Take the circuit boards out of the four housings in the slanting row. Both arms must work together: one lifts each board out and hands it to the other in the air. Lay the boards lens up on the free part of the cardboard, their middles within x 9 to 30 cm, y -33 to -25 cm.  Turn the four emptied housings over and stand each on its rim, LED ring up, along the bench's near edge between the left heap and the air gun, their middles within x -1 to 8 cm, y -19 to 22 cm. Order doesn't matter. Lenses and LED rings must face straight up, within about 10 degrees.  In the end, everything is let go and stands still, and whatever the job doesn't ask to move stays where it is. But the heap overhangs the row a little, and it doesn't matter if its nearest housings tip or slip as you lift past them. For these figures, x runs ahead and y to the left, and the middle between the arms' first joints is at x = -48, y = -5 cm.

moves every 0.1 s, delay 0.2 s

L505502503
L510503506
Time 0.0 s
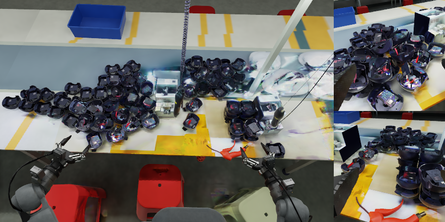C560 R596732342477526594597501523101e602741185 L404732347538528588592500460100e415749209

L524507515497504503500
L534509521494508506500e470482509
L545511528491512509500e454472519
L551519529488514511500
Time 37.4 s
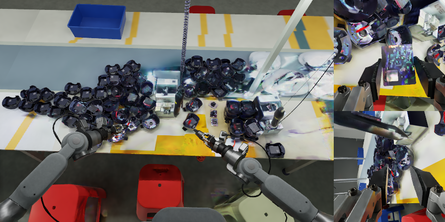C560 R533741359433532567531594486031e647705244 L453745366551568553571432519040e373676247

R456501490499500523500 L548495498505507475490
R459501496499500521500 L547498497504506476490e505510528
R463502502499500518500e466550503 L546498498504506476490e507516534
R472502507499500511500e471538504 L540498498503505481490
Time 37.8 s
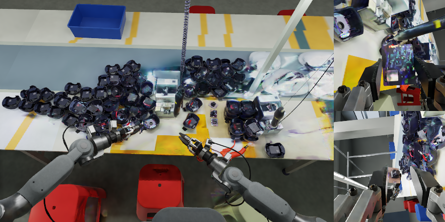C560 R514739355425506566497599487031e639724244 L474740365577538552541409506040e374677253

R481502509499500505500 L532501499502503489490
R489500508 L521498501501501494490
R493500505 L514498500
R497500502 L506497501
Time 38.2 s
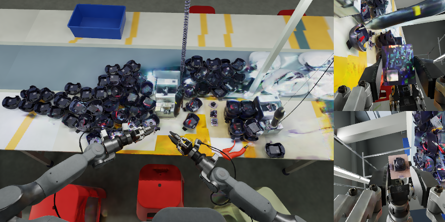C560 R503739357425497566483598486031e629737246 L490739364586517548519402500040e377681264

L504497500
L501498501
L501498501
hold
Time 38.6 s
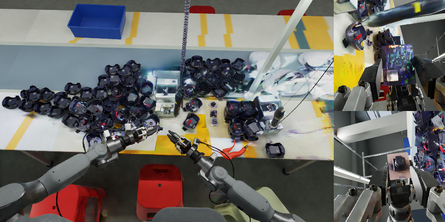C560 R502739358425496566483598486031e628738248 L492739364586516548518402501040e377682266

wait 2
R495500504
R489501507501498500500
R486501511
R485502514
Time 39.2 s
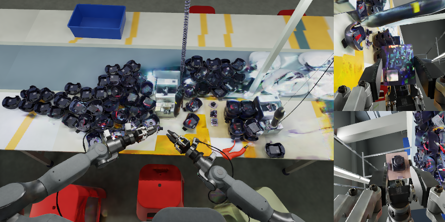C560 R501739359425496566483598486031e626739249 L492738365586516548518402500040e377682266

R486500512
R490501510
R495501506500500499474
R498501503500500499474
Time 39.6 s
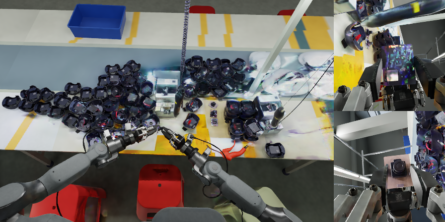C560 R495739363424496565483598487031e621743254 L492738365586516548518402500040e377682266

R500500501500500500484
R500501501500500500492
R500501500500500500492
R500501500500500500492
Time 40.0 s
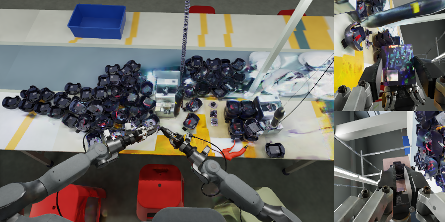C560 R494739364424496565484598487015e620743255 L492738365586516548518402500040e377682266

L500500499500500500516
L500500499500500500516
R505501502 L496500498500500500513
R510501503 L491499496
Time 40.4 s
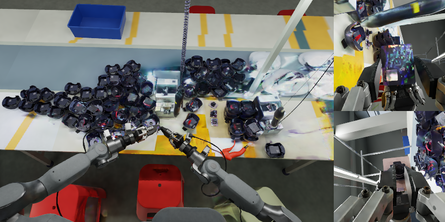C560 R494739364424496565484598487015e621743255 L492738365586515548517402500047e377682266

R527503504500500495490 L481500495502502503500
R540505502500500491490 L473501494504504506500
R547503498500501483490 L473505505507506512500
R547502493500501475490e535459486 L480508512510509518500
